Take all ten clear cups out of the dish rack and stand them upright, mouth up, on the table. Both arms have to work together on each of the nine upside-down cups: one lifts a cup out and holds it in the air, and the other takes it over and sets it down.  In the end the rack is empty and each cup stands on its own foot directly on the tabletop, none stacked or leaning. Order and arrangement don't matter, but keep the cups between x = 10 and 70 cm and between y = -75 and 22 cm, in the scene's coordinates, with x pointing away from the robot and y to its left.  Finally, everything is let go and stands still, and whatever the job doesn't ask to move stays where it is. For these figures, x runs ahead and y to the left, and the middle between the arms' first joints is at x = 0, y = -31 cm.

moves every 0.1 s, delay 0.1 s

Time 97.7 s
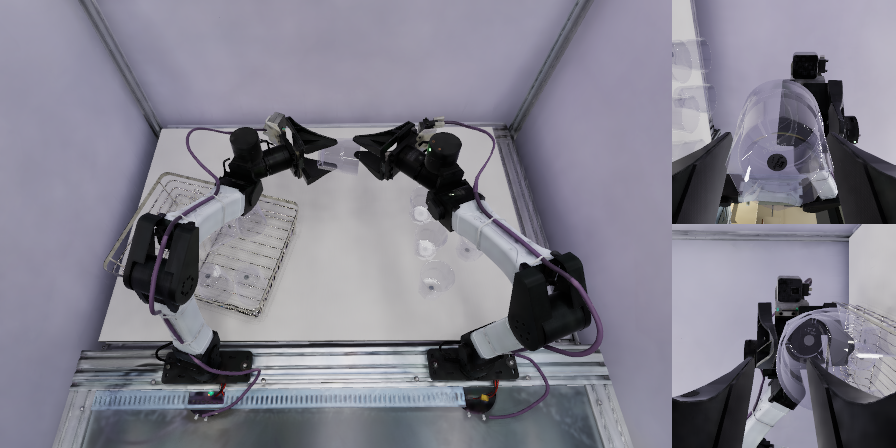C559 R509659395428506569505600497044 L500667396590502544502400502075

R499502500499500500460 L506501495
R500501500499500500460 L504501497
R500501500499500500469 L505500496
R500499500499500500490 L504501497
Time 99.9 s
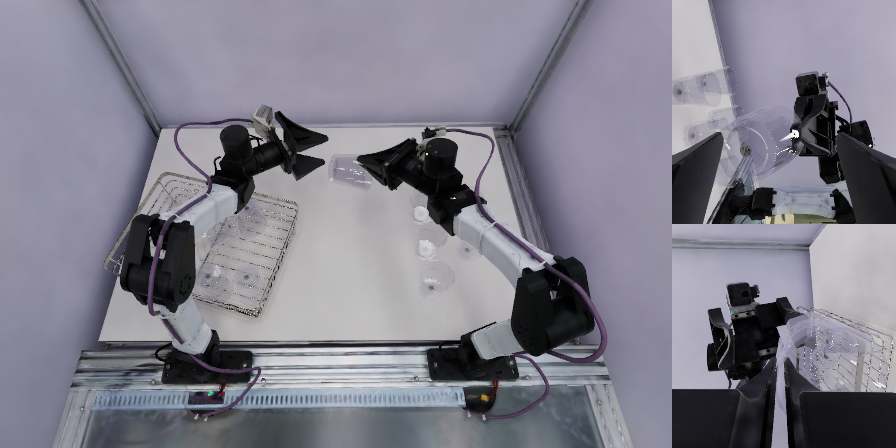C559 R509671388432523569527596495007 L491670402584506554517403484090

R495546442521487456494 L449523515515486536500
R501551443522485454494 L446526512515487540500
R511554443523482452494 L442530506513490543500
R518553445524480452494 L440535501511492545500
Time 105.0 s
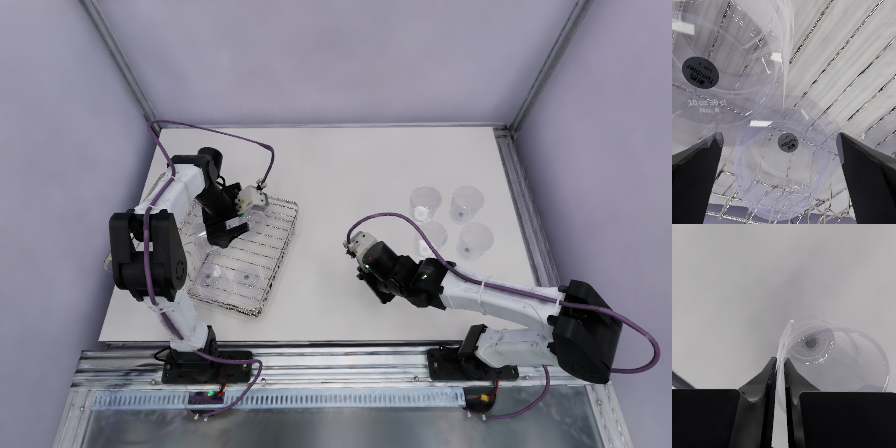C559 R520722340462581544571495571007 L427723376521598503527497404090

R503509497498500497494
R504509498498500497494
R504509497498499497494
R504509498498500498494 L501501498
R504509497498499498494 L501501498
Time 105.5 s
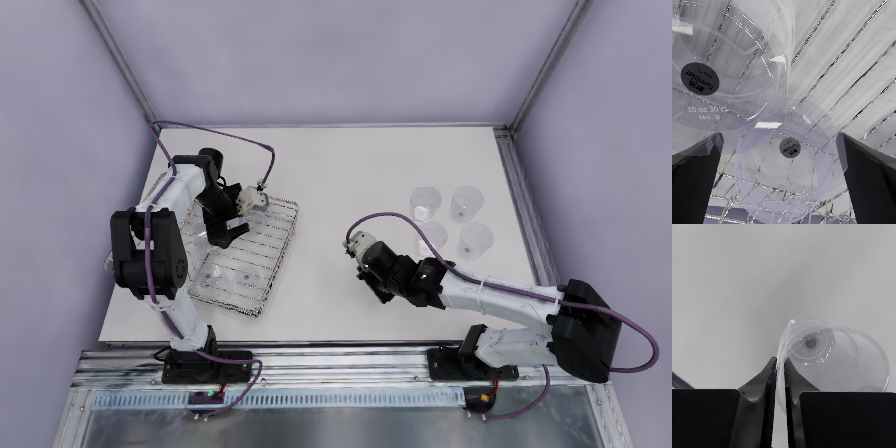C559 R520722340462581544571495570007 L427723376521598503527497404090

R504509497498499498494 L501501498
R504509496498499498494 L500501498
R504509496498499498494 L500501498
R504509496498499498494 L500501498
R504509497498499498494 L499501498
R504509496498499498494 L499501498
R504509496498499498494 L498501498
R504509496498499498494 L499501498
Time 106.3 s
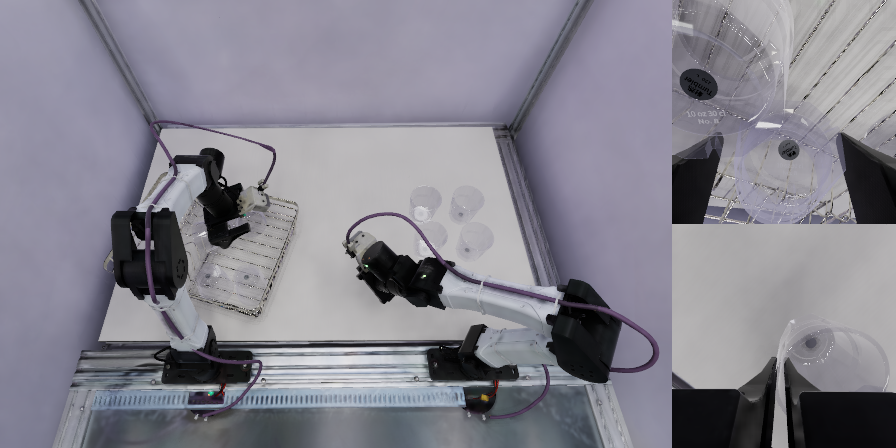C559 R520722340462581544571495570007 L427723376520598503526497404090

R503509496498499498494
R504509496498499498494
R504508496498499498524 L500501499500500500460
R503508496498499498524 L500501499500500500460
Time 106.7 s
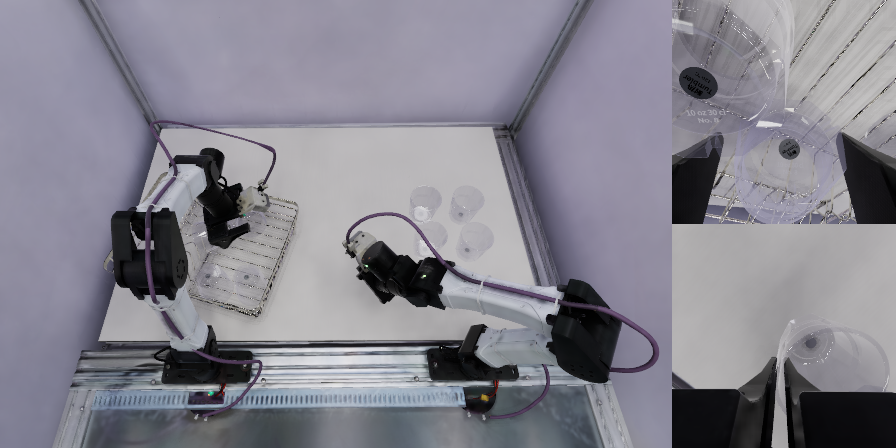C559 R520722340462581544571495570008 L427723376520598503526498404079

R502497498500499502521 L500501499500500500460
R497479501504499508500 L500500500500500500460
R495452502510499517500 L500498500501500499460
R495432503515500524500 L500495501502500499460
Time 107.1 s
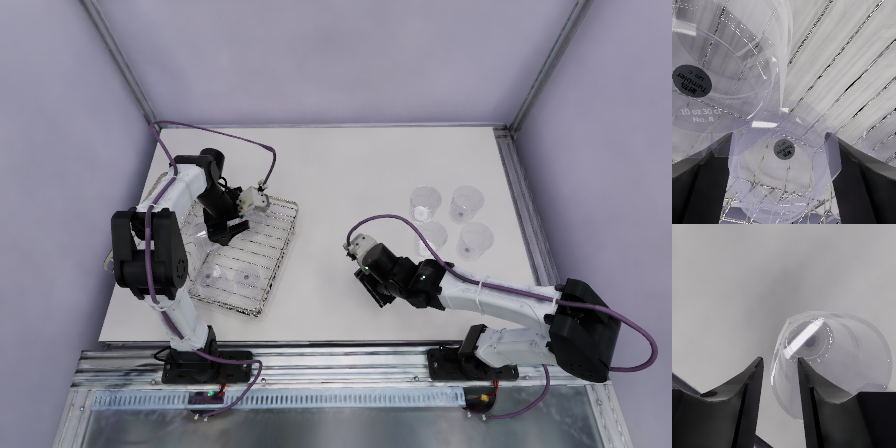C559 R521723339461581544571495571029 L427723376520598502527497404070

R499426501517500526500 L500480502507500499490
R503431498516500525500 L500466504513500499490
R502453500510502518500 L500442503521500499490
R500470503505504513500 L499422503528500499490
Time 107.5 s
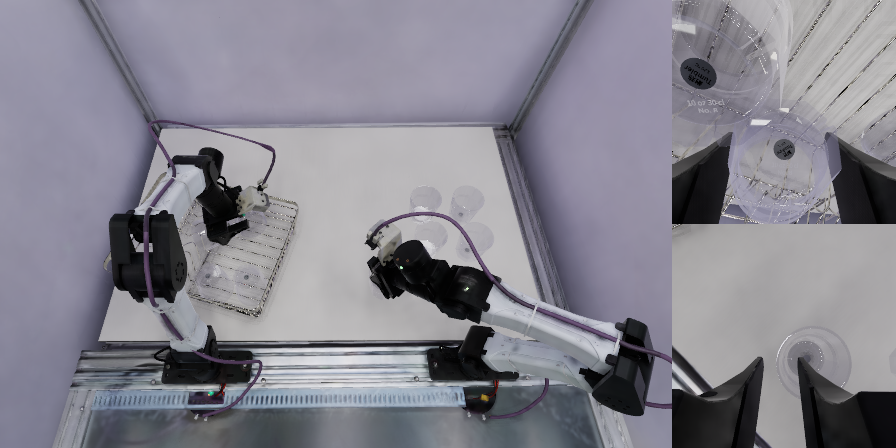C559 R520699340440556557571503570029 L427718376520598509527503404070

R492483511500508513500 L499412497532500499490
R487485519497513515500 L498413491532500500490
R481481527496517521515 L499428486526497498490
R479478531496520524515 L499443484520494497490
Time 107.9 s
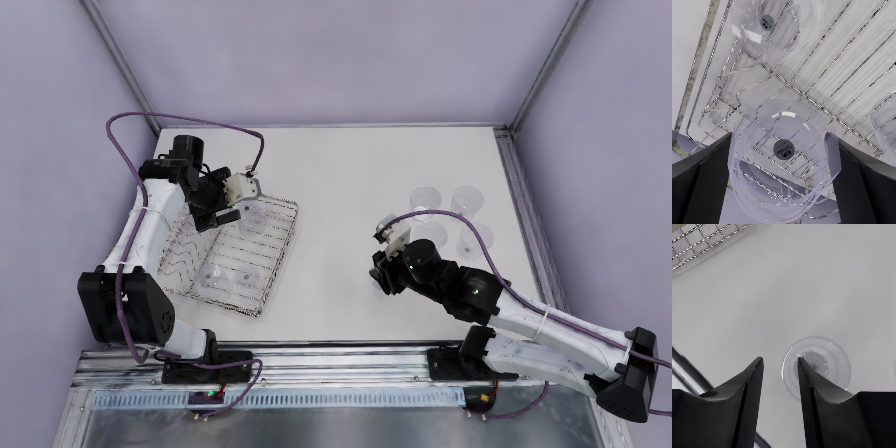C559 R518698342440553560576512564033 L427691375521589542527536411071

R478473534497521528511 L503466487509484490490
R478469536498522530500 L507482490501475483490
R479465537499522532500 L516490499494465475490
R480465538499522533500 L524489506490458469490
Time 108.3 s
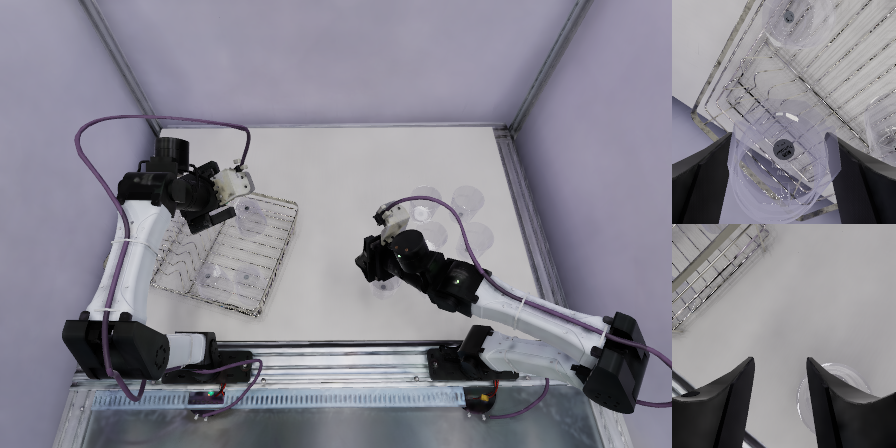C559 R512697351443547568582531548044 L428685370521584549545536418071

R482465538499522533500 L534484516489454465490
R484464539499521534500 L540478524488451462490
R486464538499520534500 L545475527488450461490
R488463538499520535500 L549474528487450460490
